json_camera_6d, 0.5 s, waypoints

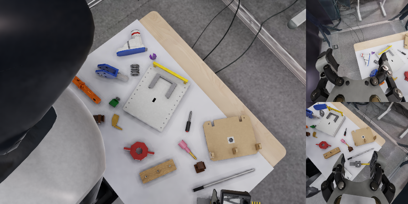R 214 258 840, 11 -60 79, 99 10 -7, 78. L -109 -386 917, 73 -19 66, 44 87 -24, 121. Camera 1115, 0 -26 -96
{"right": {"position": [0.214, 0.258, 0.840], "rotation": [0.039, -0.792, -0.609, 0.993, 0.100, -0.066], "gripper": 0.078}, "left": {"position": [-0.109, -0.386, 0.917], "rotation": [0.528, -0.463, -0.712, 0.439, 0.866, -0.239], "gripper": 0.121}}

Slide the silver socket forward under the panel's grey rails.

{"right": {"position": [0.147, 0.364, 0.928], "rotation": [-0.378, -0.741, -0.555, 0.843, -0.524, 0.125], "gripper": 0.057}, "left": {"position": [-0.109, -0.386, 0.917], "rotation": [0.528, -0.463, -0.712, 0.439, 0.866, -0.239], "gripper": 0.121}}
